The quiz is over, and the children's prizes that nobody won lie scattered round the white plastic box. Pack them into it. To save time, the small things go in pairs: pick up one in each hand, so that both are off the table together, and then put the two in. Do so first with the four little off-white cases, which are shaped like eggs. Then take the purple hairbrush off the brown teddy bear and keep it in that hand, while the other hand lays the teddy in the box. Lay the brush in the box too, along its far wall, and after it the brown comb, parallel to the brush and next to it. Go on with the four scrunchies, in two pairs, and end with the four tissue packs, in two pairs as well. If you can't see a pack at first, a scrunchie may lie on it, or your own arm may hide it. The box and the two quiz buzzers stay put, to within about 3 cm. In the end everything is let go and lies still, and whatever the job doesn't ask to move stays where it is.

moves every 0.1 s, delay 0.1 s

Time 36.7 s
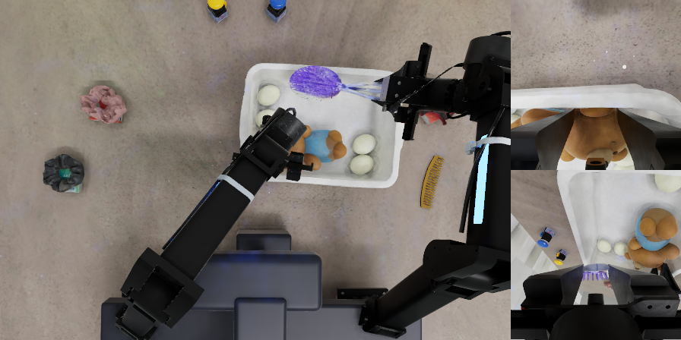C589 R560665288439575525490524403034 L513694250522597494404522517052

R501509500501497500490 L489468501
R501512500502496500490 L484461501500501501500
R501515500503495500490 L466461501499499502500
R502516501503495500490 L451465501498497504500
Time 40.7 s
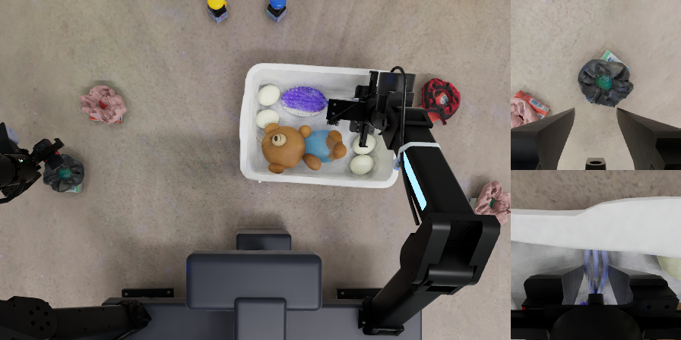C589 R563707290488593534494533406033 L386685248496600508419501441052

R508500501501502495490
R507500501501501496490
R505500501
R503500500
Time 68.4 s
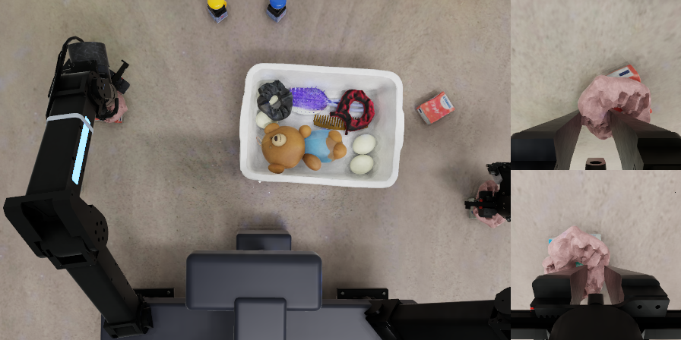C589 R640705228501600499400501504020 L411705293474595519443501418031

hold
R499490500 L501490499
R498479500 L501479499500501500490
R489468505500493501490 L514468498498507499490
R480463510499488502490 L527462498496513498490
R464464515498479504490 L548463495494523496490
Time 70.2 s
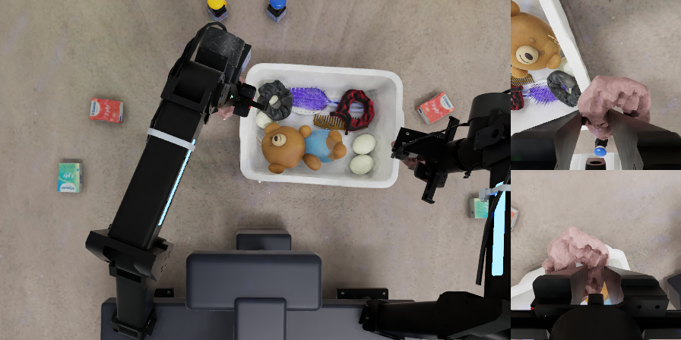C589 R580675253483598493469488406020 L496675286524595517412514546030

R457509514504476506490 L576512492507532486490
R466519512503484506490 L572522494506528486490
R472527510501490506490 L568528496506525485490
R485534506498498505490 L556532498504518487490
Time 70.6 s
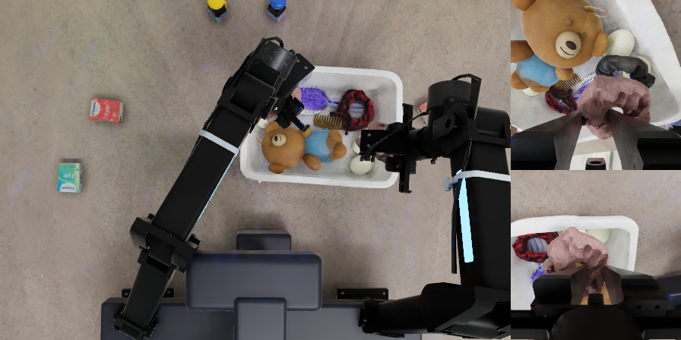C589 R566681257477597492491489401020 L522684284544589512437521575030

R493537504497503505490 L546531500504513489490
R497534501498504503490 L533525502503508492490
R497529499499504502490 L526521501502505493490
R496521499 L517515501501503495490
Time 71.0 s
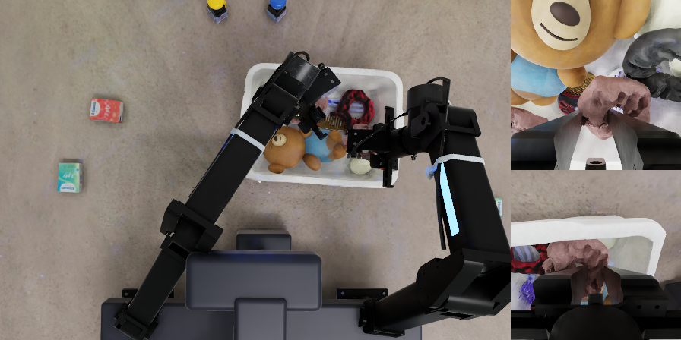C589 R565693258474596489489486402020 L534695284551585509447523582030

R495517499 L513512501500502496490
R495510499 L507506500
R496504499 L505500499
R497501498 L504497499
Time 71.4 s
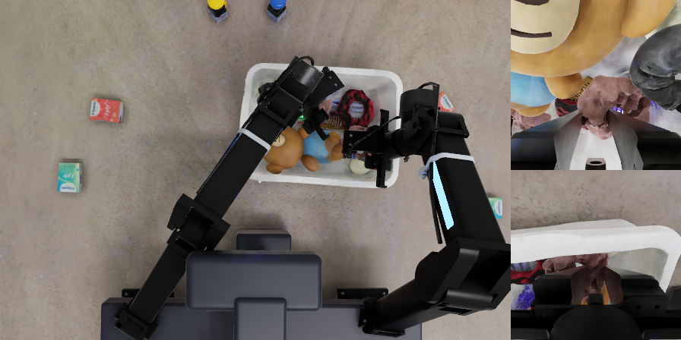C589 R564699258473596490488486402019 L537700285552585509449523583030

R497500498 L504497499
R497500498 L504497499
R497500498 L504497499
R497500498 L503498499
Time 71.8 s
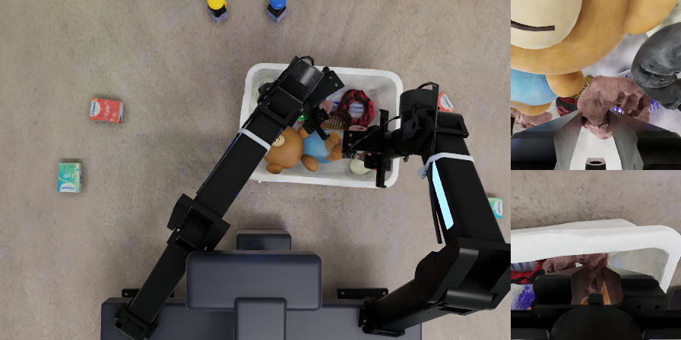C589 R564699258473596490488486402019 L538700285554584509449524583030

R498500499 L502499499
hold
hold
hold
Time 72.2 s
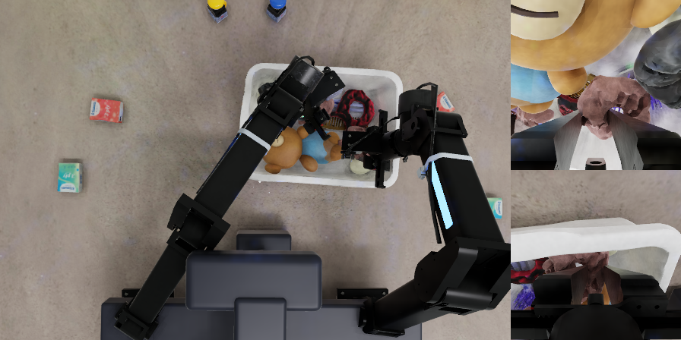C589 R563699258473596490488486402019 L538700284555583508450525583030

hold
R500500500500500500524 L500499500500500500522
R500500500500500500524 L500499500500500500522
R500500500500500500518 L500499500500500500517
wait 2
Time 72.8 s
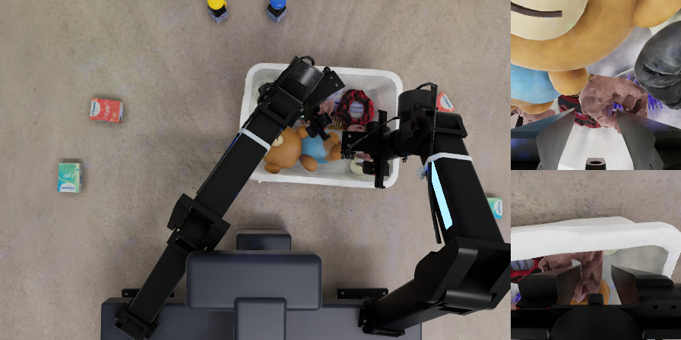C589 R563699258472595489488486402041 L538700284555583508450525583051

hold
hold
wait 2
R503491501 L495492500
R505482502 L491483500
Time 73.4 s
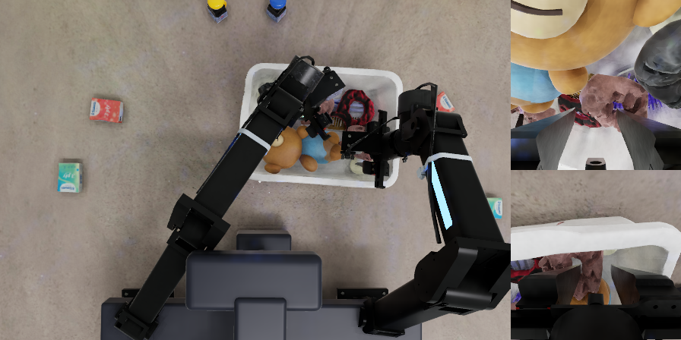C589 R563698258472595489488485402041 L538699284554583508450525583051

R508472504500503498500 L480474502501501501500
R511468505499506497500 L471471502502503503500
R515468508498514495500 L454472505502506505500
R518470509497521494500 L444473505503509506500
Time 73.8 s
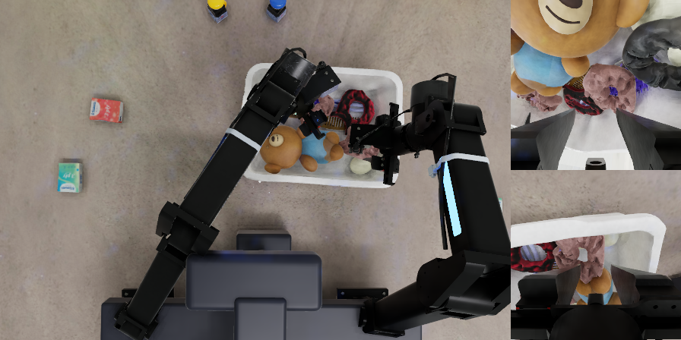C589 R566687261474596492480486403041 L529687285553584508452522585051

R522475511495528493500 L435477503503511507500
R524479512495532492500 L432480502503512507500
R526487512494536492500 L431486501502513507500
R527491513494539492500 L430491500502513506500
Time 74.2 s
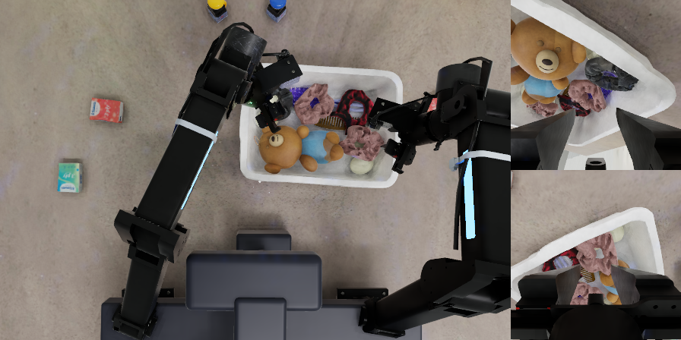C589 R574678266481598496444486418041 L503678287547588506461515591051

R529495514495541493500 L429496499501513506500
R530498514496542493500 L429498499501513505500
R532502514497543493500 L428503498501512505500
R531504514497544493500 L428505497502512504500
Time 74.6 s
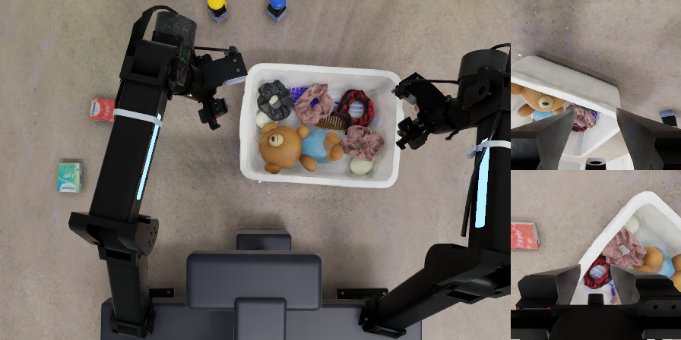C589 R583677271487599499413488452041 L479677288543590502470512595051

R532507515498544494500 L429508497503512504500
R532510515499544494500 L430510496503512504500
R533513515500544494500 L430514495503512503500
R534515517501544493500 L431517495503512503500
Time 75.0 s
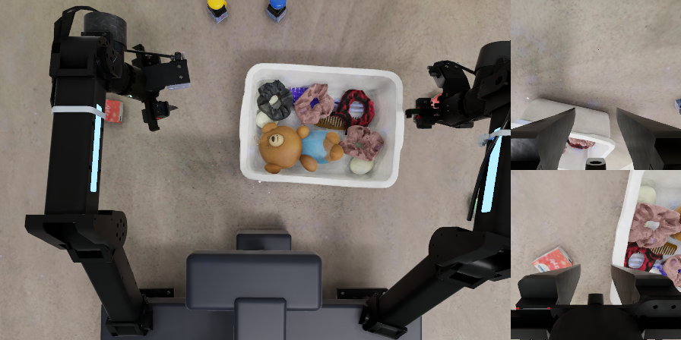C589 R595681277495600501401495511041 L448679287539592502483505598051

R534519518502544494500 L432523494504512503500
R534523517503544494500 L433526494505512503500
R533527516503541494500 L439530496506512502500
R532530516503538494500 L444533497506511502500
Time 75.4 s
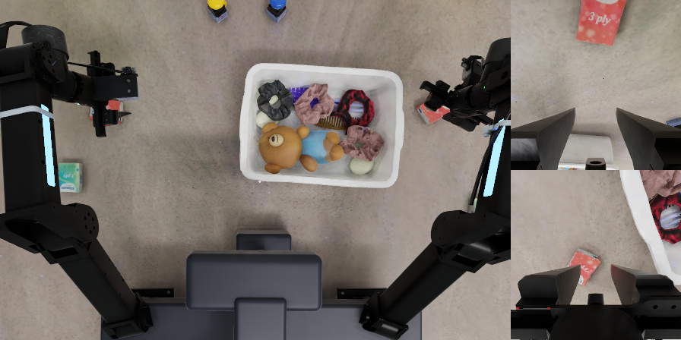C589 R603688282500600503416498555041 L425687286536593504493499600051

R526527513503528495500 L459531497504509502500
R520524509503521496500 L472526497503507502500
R514512507503511496500 L489516497501505501500
R509505504502505496500 L497508497
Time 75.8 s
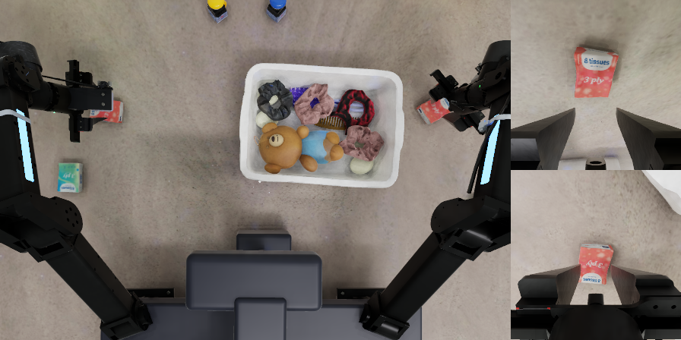C589 R610698286504600505440499580041 L410697285534594507502492600051

R506502502500502497500 L500503497
R506500501500501497500 L500503496
R506500501500500497500 L501503496
R506501501 L501503496
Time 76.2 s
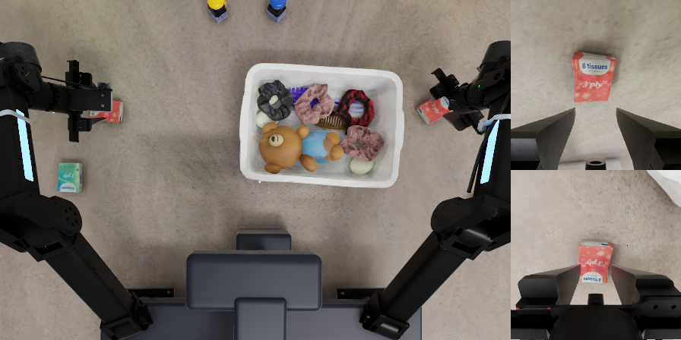C589 R611698287505600505440499580041 L409697286534594507503492600051

R504500501 L500502497
R503500501 L500501498
hold
hold
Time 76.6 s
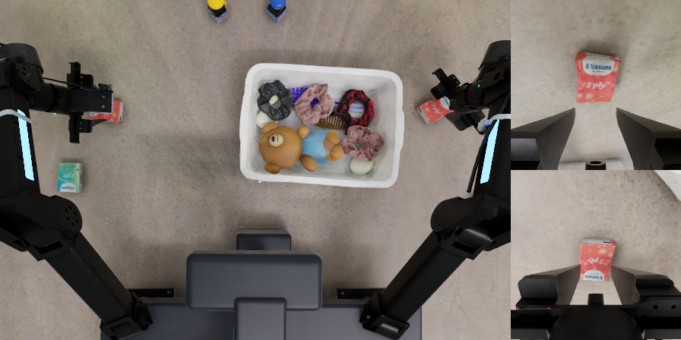C589 R612698287507600505441500580041 L410698285534594505504493600051

hold
hold
R504510502501504500538 L494509501501501500529
R507520503501507499538 L489519501502502500529
R506527503500507500524 L491526503502501500516
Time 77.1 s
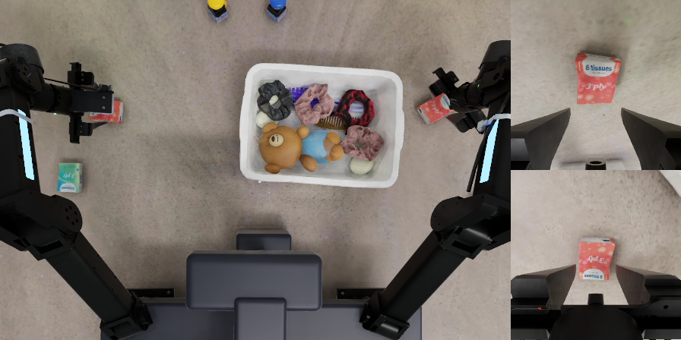C589 R613701288508599506443499582074 L409701285534594505505493600077

R504527502500505500506 L494526504
R501521501 L498520505
R501515501 L502516504
R501508501 L502508504
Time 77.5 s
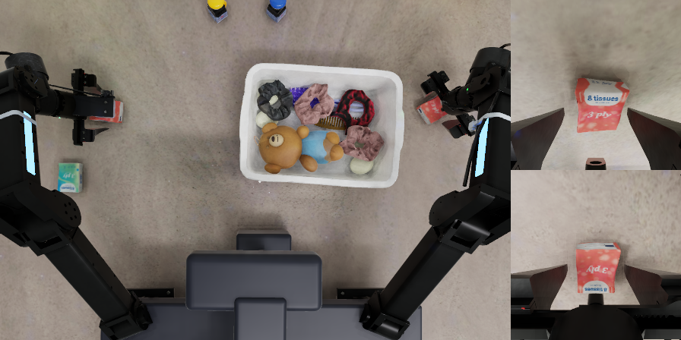C589 R614710288508599506446500584079 L406709285534594505505492600079

R500504500 L501503503
L501500502
L500500503
L501500502
hold
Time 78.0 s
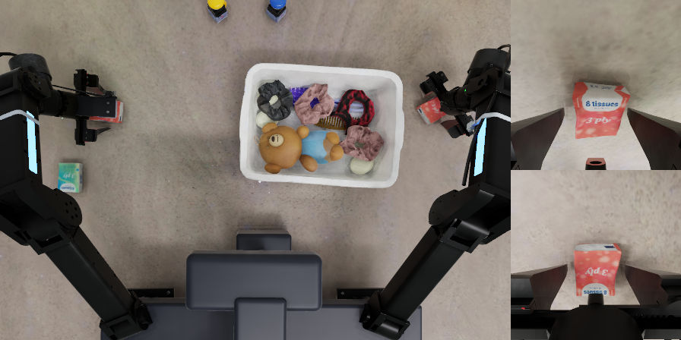C589 R614711289508599506446499584079 L407710285534594506505492600079

hold
L501499502
hold
hold
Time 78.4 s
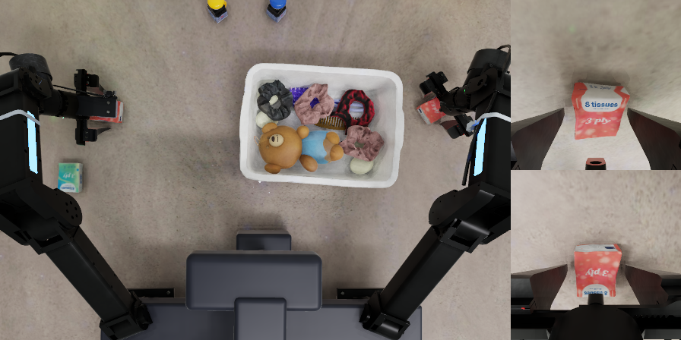C589 R614711288508599506447500585079 L407710285534594506505492600079

hold
hold
R500500500500500500460 L500500500500500500460
R500500500500500500460 L500500500500500500460
R500500500500500500460 L500500500500500500460
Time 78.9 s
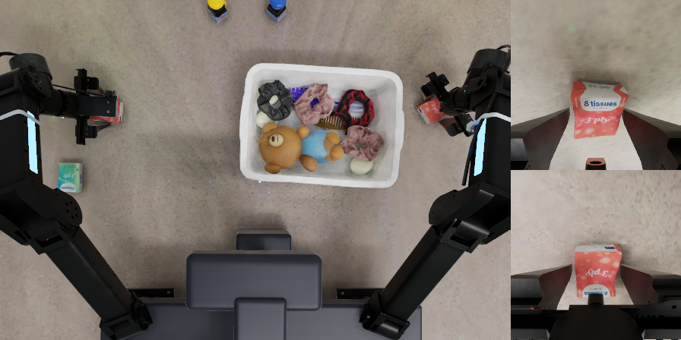C589 R614711288508599506447500585057 L407710285534594506505492600057

R500500500500500500475 L500500500500500500474
R500500500500500500476 L500500500500500500474
R500500500500500500476 L500500500500500500474
R500500500500500500476
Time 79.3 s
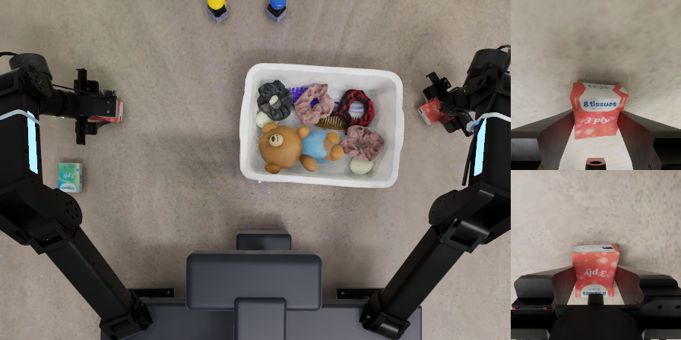C589 R614711288508599506447500585047 L407710285534594506505492600049

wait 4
R499489500 L500490499
R498479499 L500479499
R494464499501499500490 L513467498498501500490
R489454501 L525460498
R480450502503497500490 L545459498495501500490
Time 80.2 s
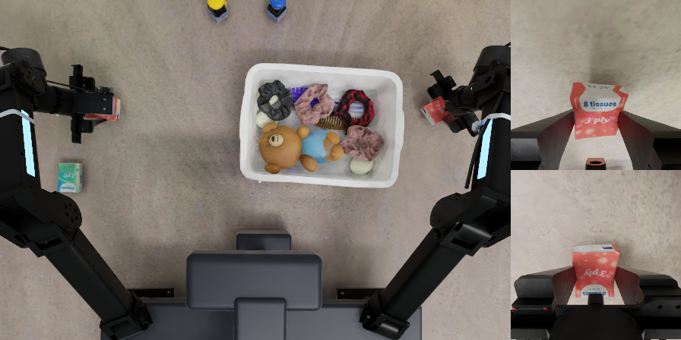C589 R613703288508600506447500585047 L409702286534594506506492599049

R473452501503496500490 L556461498494500500490
R468458500503495500490 L565465497494499501490
R466463500502495501490 L567468496495499501490
R464471500502494501490 L567472498497499501490
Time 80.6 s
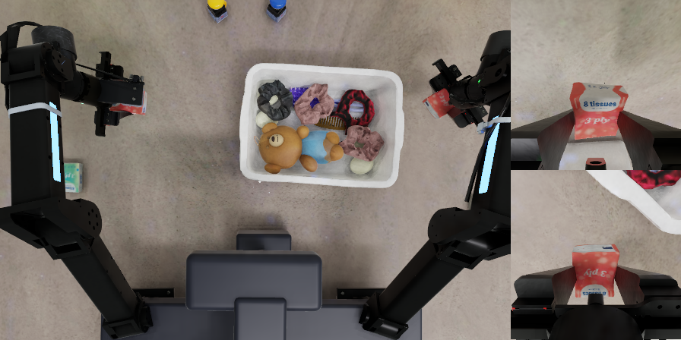C589 R604685288509599510442497582047 L432688287534594501508496600049

R463475500502494500490 L567475498
R461481501502493500490 L569479497500499501490
R460487501502492499490 L570481497501499501490
R459494501502492499490 L571484499504499501490
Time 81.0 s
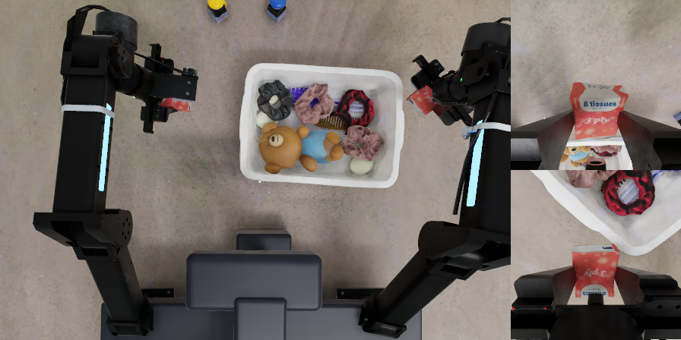C589 R589677288508599513435496576047 L460679287534594499510498599049

R459497502502492499490 L571487500505498500490
R459503503503491499490 L571493501506497500490
R460509503503491498490 L571497502507497499490
R462518504503492498490 L569510503507497499490
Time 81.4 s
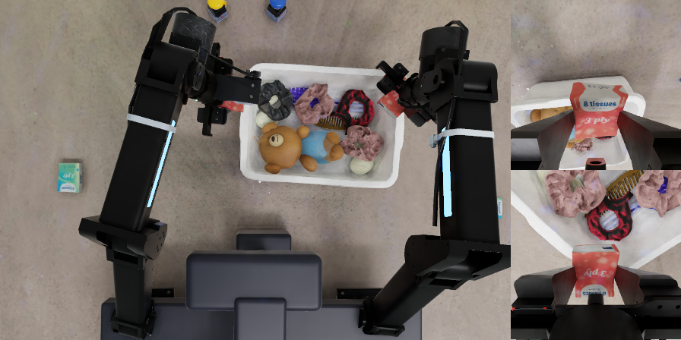C589 R571679287508599515426496567047 L492674286535594505511490599049

R463524505503493499490 L566519504507497498490
R472529505503495500490 L553528508506496498490
R479531506503497500490 L541533510504496499490
R489529507 L526532510503497499490
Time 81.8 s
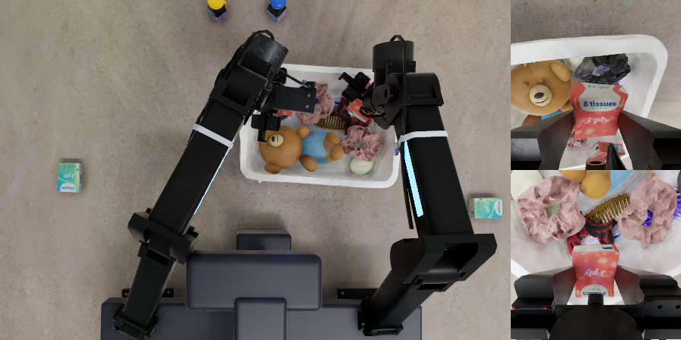C589 R560689287507598516421496561047 L514682286537593510511485598049

R493528507 L516528510502497500490
R497521506 L510519510503497500490
R499516505 L506515509502498500490
R500507503 L504508506
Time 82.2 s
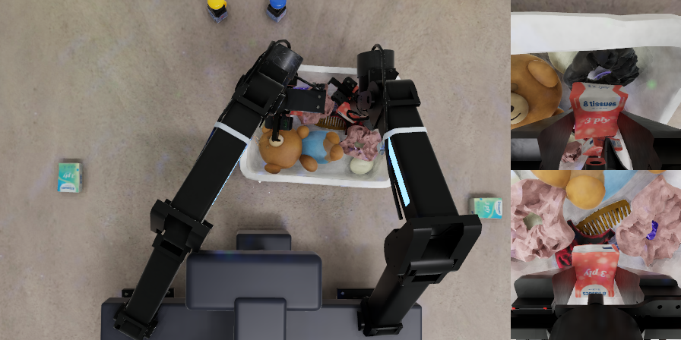C589 R558699288507598517421495561047 L519693288536593511508485599049

R500502502 L502503504
R500499502 L501499504
R500499502 L501499504
L500499504
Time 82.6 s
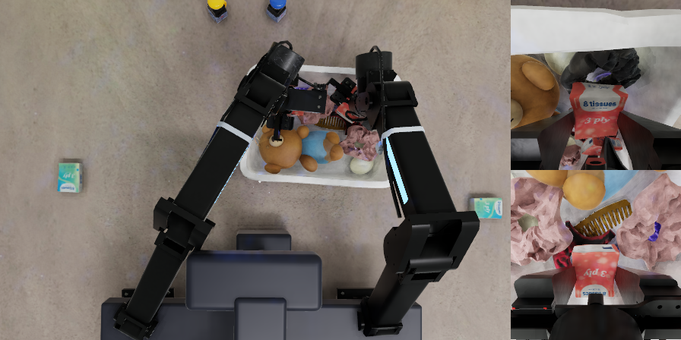C589 R558701288507598517421495561047 L520694289536592512508485598049

L500501503
L500501502
hold
hold
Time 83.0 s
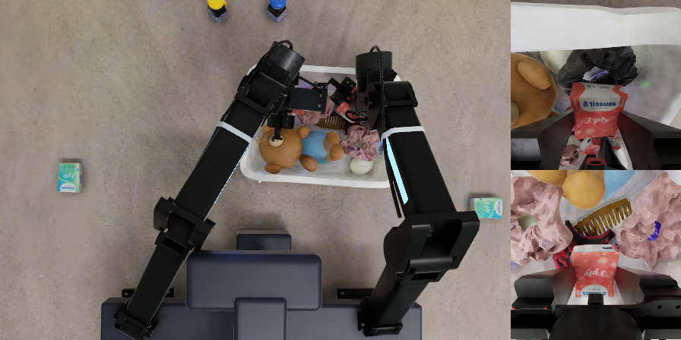C589 R558701288507598518421495561047 L520694289536592513508484598049

hold
hold
R499500500500499500520 L499500500500500500517
R500500500500499500520 L499500500500500500517
R500500500500499500515 L499500500501500500513
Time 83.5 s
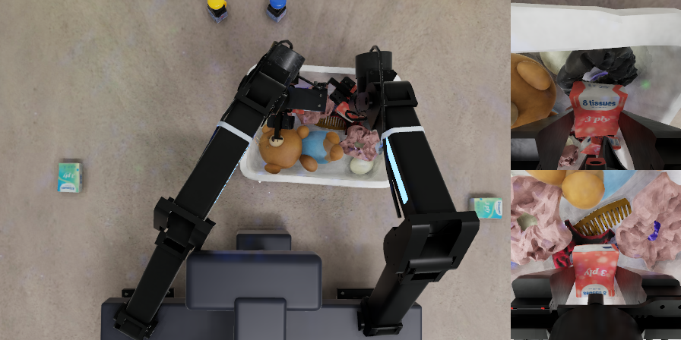C589 R558701288507598518421495561057 L520694289536592513508484598057

hold
L501497501
L501497501
hold
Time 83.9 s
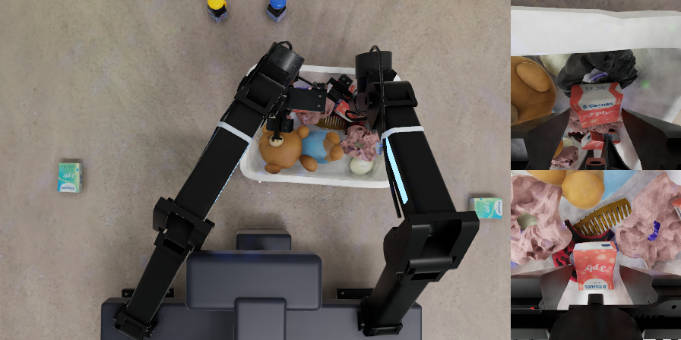C589 R558701288507598518420495560066 L520694290536592514507483598064

hold
hold
R500489499 L496491498
R501479498 L492481497
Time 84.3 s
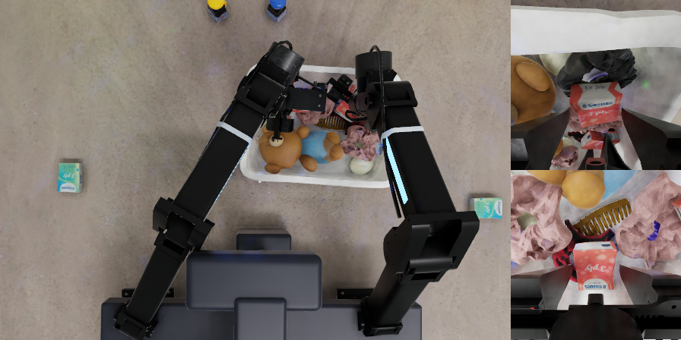C589 R558700288507598518420495560066 L519694289536592513507483598064

R505467493499502500500 L478473494497497499500
R510462487498503501500 L467471491494494499500
R521463478496506501500 L449474488490488498500
R528466472494508502500 L440477484488485497500
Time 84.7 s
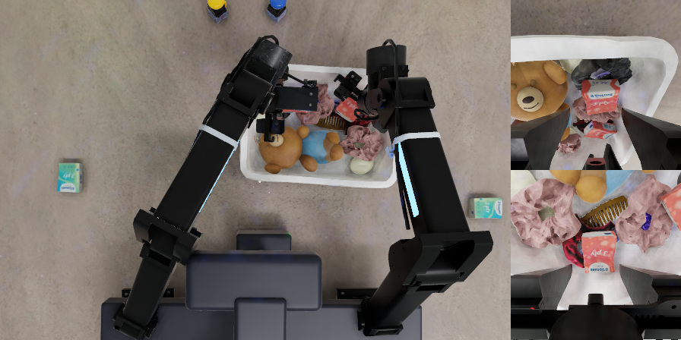C589 R562687285507598517422495563066 L508683286536593511500488599064

R535474468493510502500 L434483482489482496500
R537480466492510503500 L432488481490481496500
R541488465492511504500 L432494482492480496500
R542493464492512504500 L432497482494479495500
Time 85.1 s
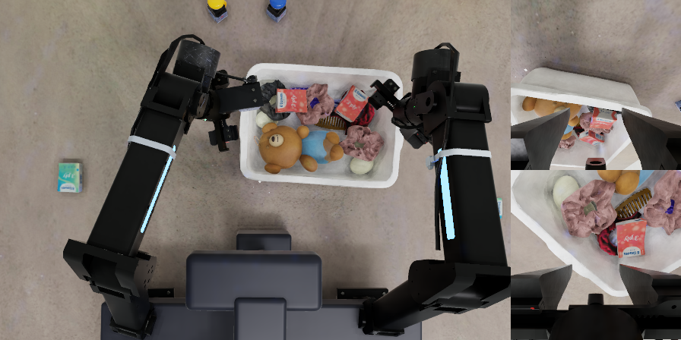C589 R575678276507599509430498572066 L483678278536593508478501597064

R544497464493513504500 L433500482496478495500
R544499464493513504500 L433501482498477495500
R545502464494513504500 L433504482501476495500
R546505464495513503500 L434505481502475495500
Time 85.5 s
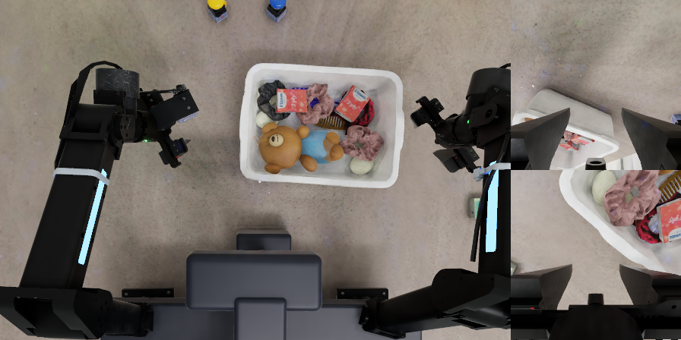C589 R593677263504600500444502583066 L456679269537592514450508586064

R546507464496514503500 L434507482504474495500
R546509464497514503500 L433509482506474495500
R546512464498515502500 L433511481508473495500
R547515464499515502500 L433512481510472496500
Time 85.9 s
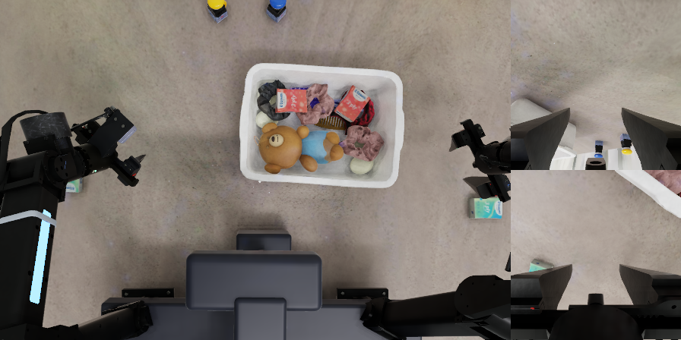C589 R615681249500600495464505593066 L426684258533589533420508560064

R547519464500515501500 L434515481511472497500
R548522464500514501500 L434516481513473498500
R545527466501513500500 L437520482514474499500
R543531467502513499500 L440522484515476500500
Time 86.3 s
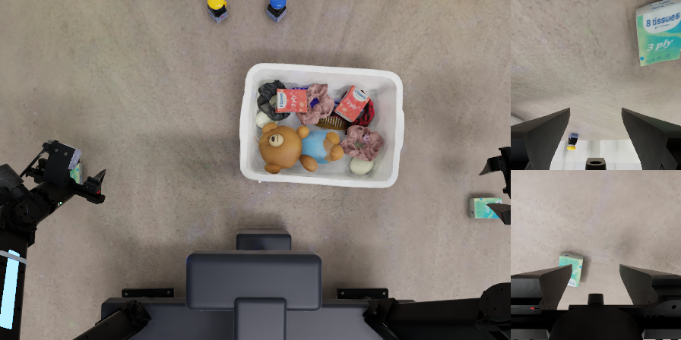C589 R632687237499600495481505598066 L404691248521584551405505531064

R533529475502510499500 L454520491513482501500
R524526483502507499500 L466517495510488501500
R510515494501503500500 L483506502507495501500
R502506499 L493500503504498501500
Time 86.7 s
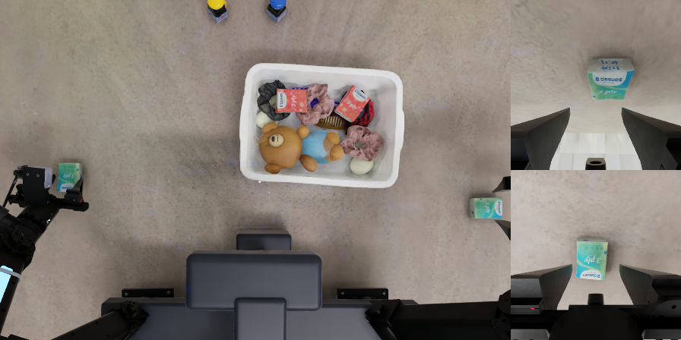C589 R645698228500600497494503600066 L387700242506576564400501508064

L500497504
L501498502
L501498502
L500498502
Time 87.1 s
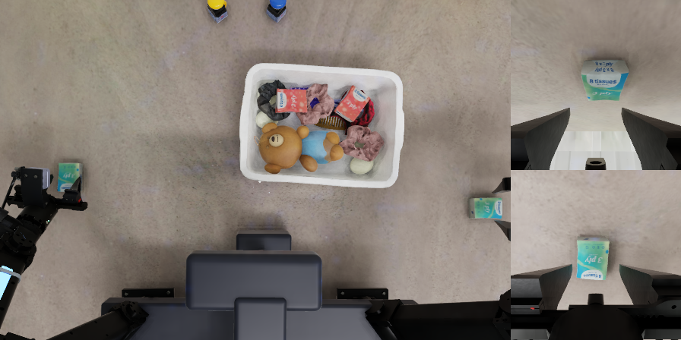C589 R645698228500600497494503600066 L387700243506576565400501508064

L500498501
hold
hold
hold
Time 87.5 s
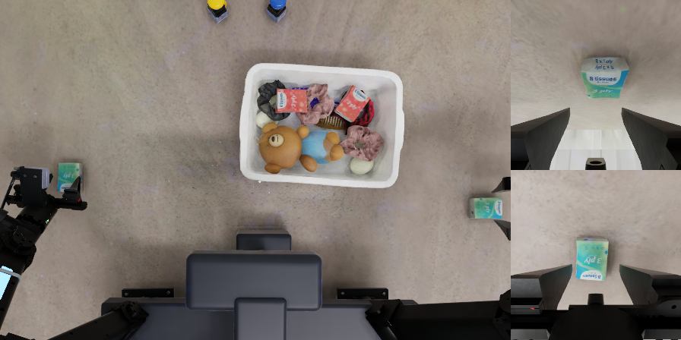C589 R645698228499600497494503600066 L387699243506575566400501508064

hold
R505510496500501500514 L494509499502498500515
R509519493501502500514 L489518498503496500515
R510525493501503499508 L490523500502496500508
R507526495 L492523504502497501500
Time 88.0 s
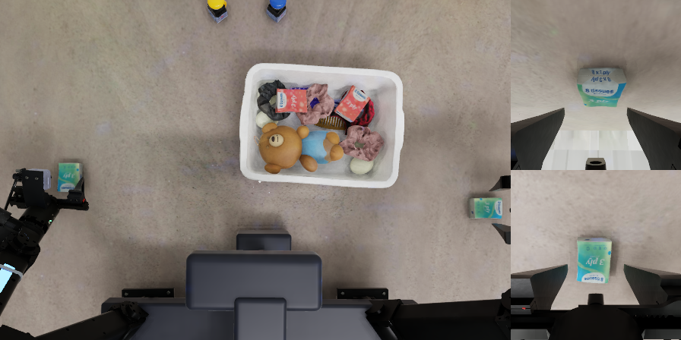C589 R646704226498600497496503600080 L385705243504574568400501505079

R504521499 L497519506
R503516500 L500515505
R503508500 L499507503
R502503499 L499503501
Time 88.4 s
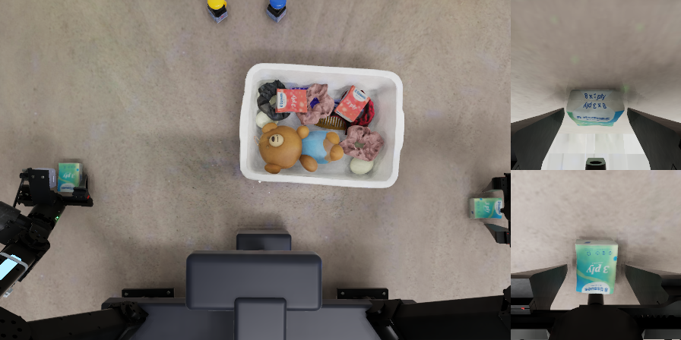C589 R647711226499600498496502600080 L384711244503572569400501504079

hold
R501501498
L499502499
L499502499
hold
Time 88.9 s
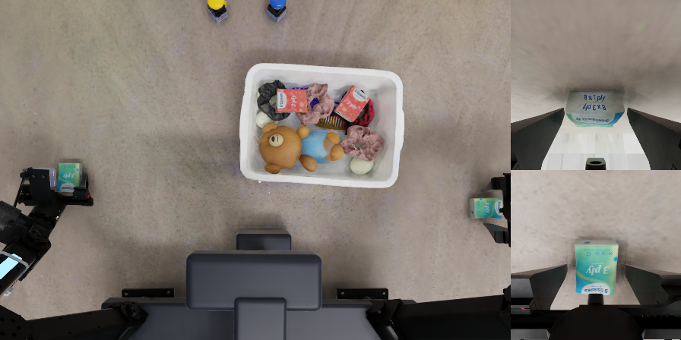C589 R647711226499600498497502600080 L384711244503573569400501504079

hold
hold
hold
R500500500500500500460 L500500500500501500460
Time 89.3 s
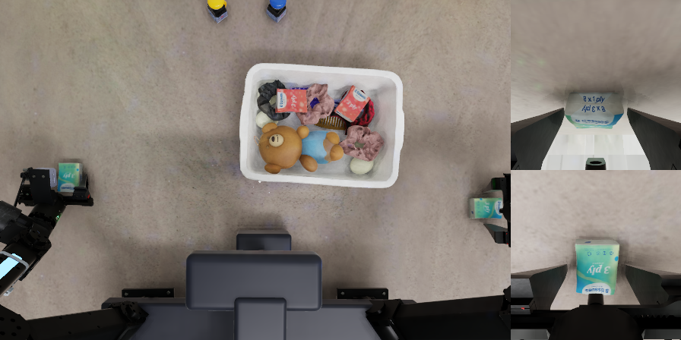C589 R647711226499600498497502600080 L384711244503573569400500503079

R500500500500500500460 L500500500500501500460
R500500500500500500460 L501500499499501500460
R500499500500500500474 L501500499499500499474
R500500500500500500475 L501500499500500499474
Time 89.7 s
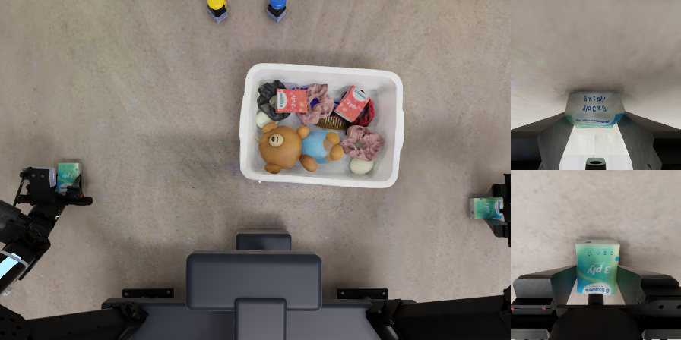C589 R647711226499600498497502600049 L384711244503573568400500504049

R500500500500500500475 L501501499500500500474
hold
hold
hold
